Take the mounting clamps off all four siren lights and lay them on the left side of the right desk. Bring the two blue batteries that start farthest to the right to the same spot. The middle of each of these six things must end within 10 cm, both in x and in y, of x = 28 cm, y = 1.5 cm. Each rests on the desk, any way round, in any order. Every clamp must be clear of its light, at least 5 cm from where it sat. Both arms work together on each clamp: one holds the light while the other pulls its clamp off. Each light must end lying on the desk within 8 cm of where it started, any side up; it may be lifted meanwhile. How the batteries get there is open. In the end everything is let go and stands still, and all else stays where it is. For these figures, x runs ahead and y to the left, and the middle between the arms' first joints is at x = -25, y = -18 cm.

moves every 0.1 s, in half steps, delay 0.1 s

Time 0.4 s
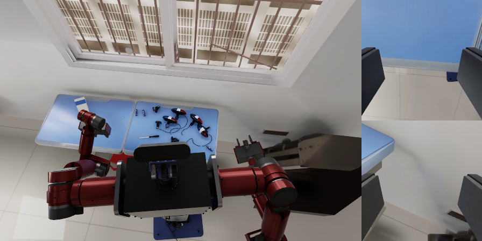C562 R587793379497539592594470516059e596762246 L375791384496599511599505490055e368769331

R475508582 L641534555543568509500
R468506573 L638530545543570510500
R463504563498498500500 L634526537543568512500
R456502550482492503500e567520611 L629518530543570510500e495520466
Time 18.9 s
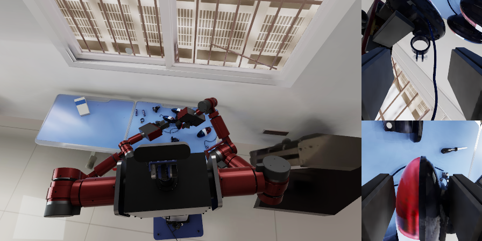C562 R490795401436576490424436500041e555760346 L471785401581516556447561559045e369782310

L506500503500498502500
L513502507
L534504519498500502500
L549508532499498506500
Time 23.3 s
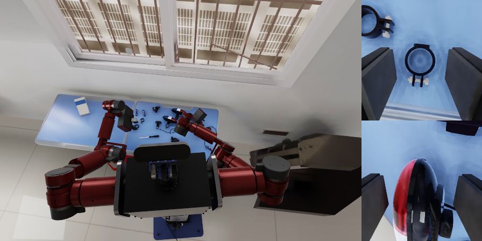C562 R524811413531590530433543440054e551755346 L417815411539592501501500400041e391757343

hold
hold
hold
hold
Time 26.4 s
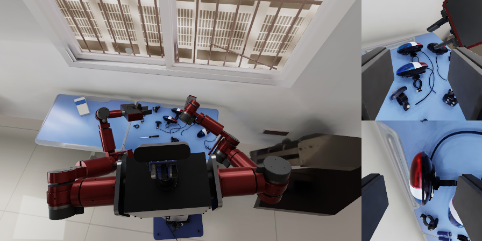C562 R499796428483591538469532410054e556750354 L445772417585540535552454428045e408763331

R492540519
R492552523498498500500
R490558523
R491544517
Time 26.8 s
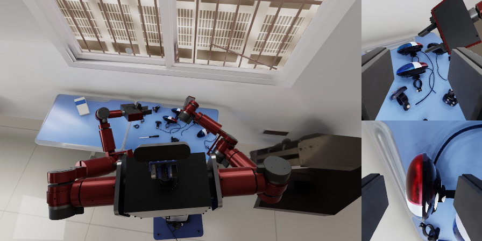C562 R496807433481591537471531409054e553748354 L445772417585540535552454428045e408763331

R493532511
R497516506500500500460
R498504500500500500460
R500502500500500500460
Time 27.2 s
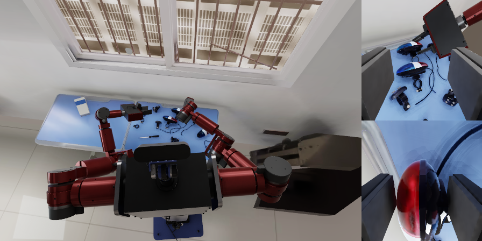C562 R495811434481591537471531409040e549746353 L445772417585540535552454428045e408763331

R500500500500500500460
R500500500500500500460
hold
R500484500 L508502505500500498500
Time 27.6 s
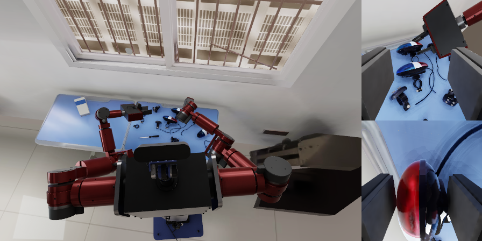C562 R495812434481591537471531409040e550746354 L445772417585540535552454428045e408763331

R500470500 L515506513501500494500
R495432490499510508490 L530512526501498488500
R490398477495520514490 L541518537499496484500e480506506
R471398464489542533490 L530514522497500488500e474510504
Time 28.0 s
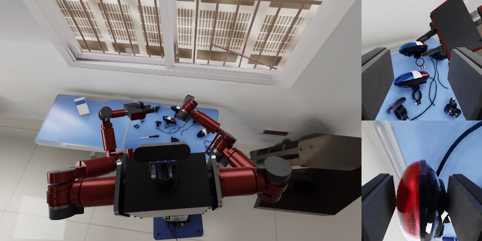C562 R495800432480591536465528411040e552746355 L450774421587533537549451428045e407763331

R456408453484564547490 L511512507
R439440469480568552490 L504504506
R425466488478570554490
R440488501485552539490 Le486510495
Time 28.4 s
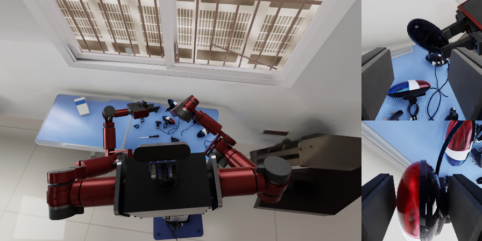C562 R483783426465585539418491444040e551748353 L453776424588531536548449428045e404764332

R455506510490534525490 Le482512496
R476506506493516513490 L498504498
R494500500
hold
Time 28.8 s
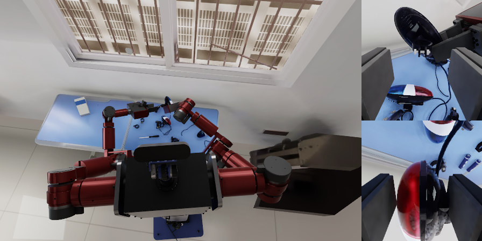C562 R477784427461583540412479457040e547748351 L453776424588531536548449428045e403764332

hold
hold
hold
hold
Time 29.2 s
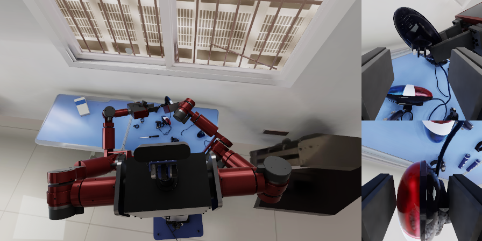C562 R477784427461583540412479457040e547748351 L453776424588531536548449428045e402765332

hold
L506502503500498498500
L512502505
L535510511
L554516522498498500500
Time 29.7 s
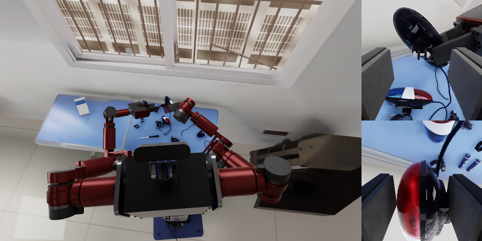C562 R477784427461583540412479457040e547748351 L456777425588530537548448429045e403764332

L550512520e501494510
L541510515e491496511
L521510506500500502460
L506502501500500500460
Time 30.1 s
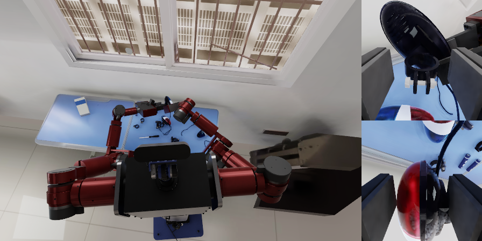C562 R477784427461583540412479457040e547748351 L465779429587531538549448430037e404762334

L502500500500500500472
L500500500500500500476
L500498500500500500476e490504501
L500500500500500500476
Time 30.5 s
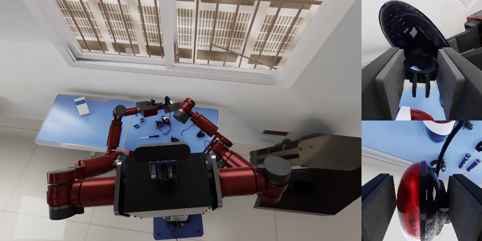C562 R477784427461583540412479457040e547748351 L465779429587531538549448430025e404762334

hold
hold
hold
L496498496
L489496493
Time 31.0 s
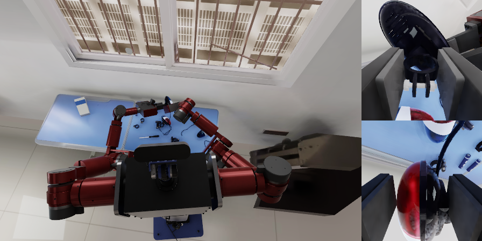C562 R477784427460583540412479457040e547748351 L465779429587531538549448430025e402763334

L473494486
L460492481
L471494486e475518488
L481498492e477514494
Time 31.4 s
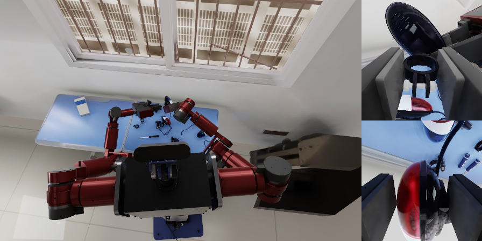C562 R476784427460583540412479457040e547748351 L459777425587530538549448430025e401766332

L490502495
hold
hold
hold
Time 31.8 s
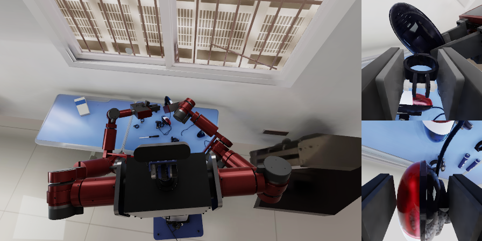C562 R477784427460583540412479457040e547748351 L458778425587530538549448430025e398767332

R506498496502496496490 L498504500502504504490
R511496493503492492490 L496508500505506508490
R533498489512474475490 L484526503516520525490
R555500483519456458490 L474542506525532538490
R562526503520444450490 L461550511530538548490
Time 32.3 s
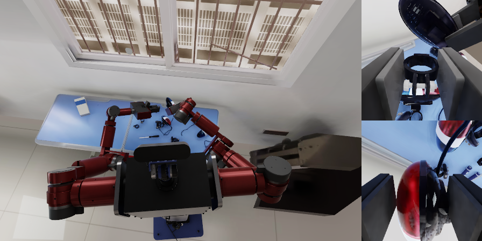C562 R482783425467586540418495443040e549749352 L456782425587539531546461420025e394764336

R564550525523436442490 L457558510533544556490
R553574540522446448490 L455560512528538548490
R538592549519456458490 L457560514523530538490
R525586532510474473490 L461570511512516521490
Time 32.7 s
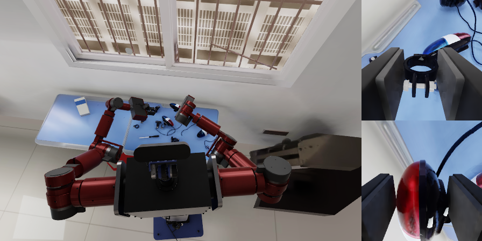C562 R494798432485588545461536415040e552749353 L446797427573566517525498403025e384754347

R513572513503490488490 L463578509503504508490
R504552502 L472570504
R500536498 L484558503
R500520498500500500514 L492530503500500500516
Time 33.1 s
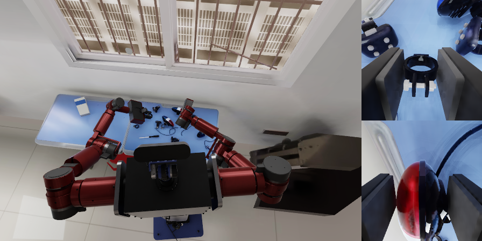C562 R496810434487588546466539415040e551750351 L440813428571568517523500403025e383749351

R500506498500500500514 L498504500500500500516
R498502500500500500509 L500500500500502500509
hold
hold
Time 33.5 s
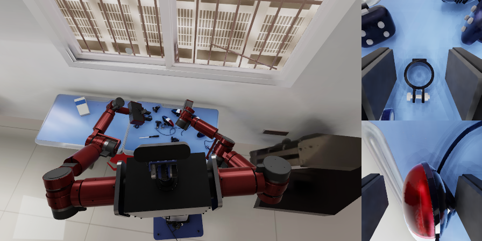C562 R496812434488588545466539414054e550750351 L440813428571568516522500402041e383747352

hold
hold
hold
hold
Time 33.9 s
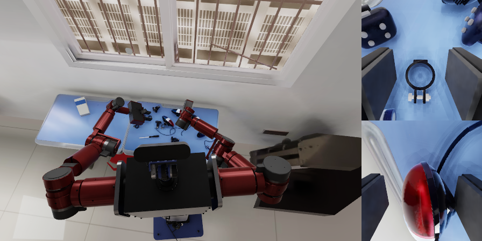C562 R496812434488588545466539414054e550750351 L440813428571568516522500402041e383747352

hold
hold
R503486492 L496482498
R505472486 L492464499
R495454464495514512500 L489450485503492492500
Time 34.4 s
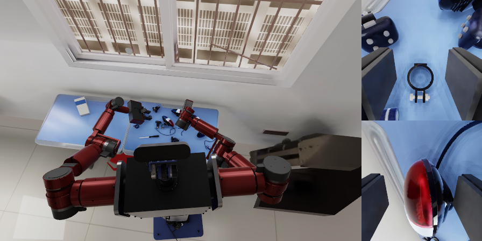C562 R496809433488588546467540414054e551751351 L440810428571568516522500402041e382750350

R485438441490528525500 L490436471507486483500
R456458425487542537500 L491442441512474471505
R464486453492528525500 L496468454508480477505
R455494443488528525500 L497472440508476471500
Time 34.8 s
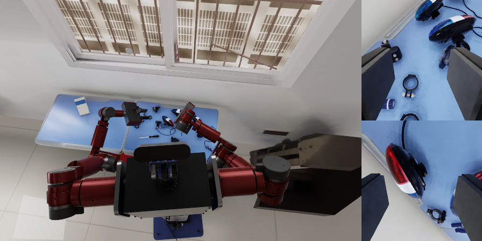C562 R491799421481588543441525423054e553756347 L438797421577556530534502406045e381768332

R442490431490528525500 L498446432515466461500
R438494427495510512500 L500458422511468463500
R464498455498504504500 L500476452506482477500
R484500481 L502498478501494490500
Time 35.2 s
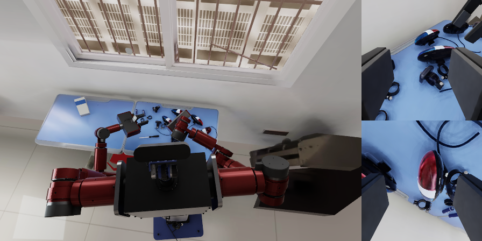C562 R481798408476588542428513432054e549759341 L438787409580533551554500416045e389781309

R496500494 L501498494
Re505496508
Re507496509
hold
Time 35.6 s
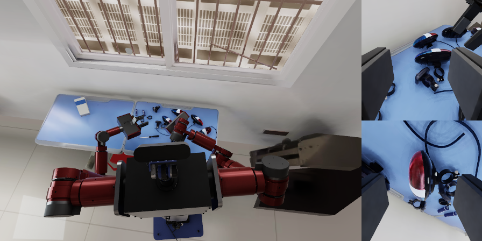C562 R479798406476588542428512432054e548759340 L438786407580530552555499417045e391782305

hold
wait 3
R500506502
R498510502
R493526509498498496500
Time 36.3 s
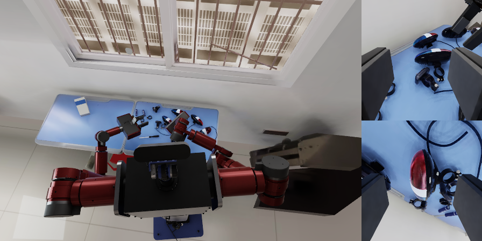C562 R479798407476587542428513432054e548759341 L438786407580530552555499417045e391782305

R489540515
R490548521
R486554523
R491544517e491482511
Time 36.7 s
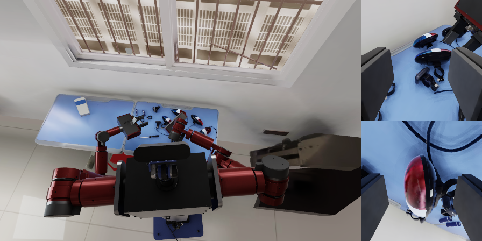C562 R476809411476588541429513431054e546757341 L438786407580530552555499417045e391782305

R493530513e495484512
R501516512502500496460
R502504504500500498460
R498500500500500500460
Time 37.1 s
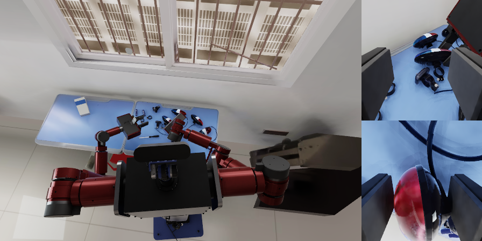C562 R475813413477588541429514431043e545755342 L438786407580530552555499417045e391782305

R500500500500500500460
R500500500500500500460
hold
R500484500 L506500498500502506500
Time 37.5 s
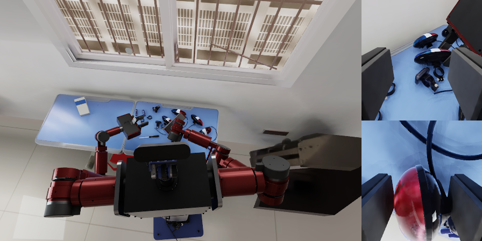C562 R475813413477588541429514431043e545754343 L438786407580530552555499417045e391782305

R500468500 L512500495501506510500
R485434489483516515490 L527500492503510518500
R472406478464532529490 L539500489506514526500
R461422487461536535490 L529498490505512518500
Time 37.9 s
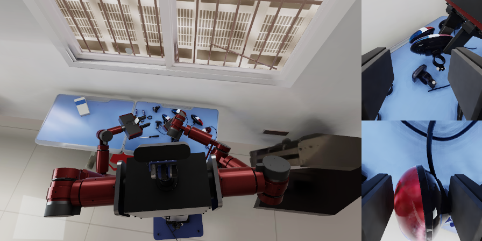C562 R474803411474591533422501437043e544752345 L442787405579538548550506414045e391781307

R455450496461538535490 L514498497503506508500
R476474498478520520490 L506500500
R494488500496502504490
hold
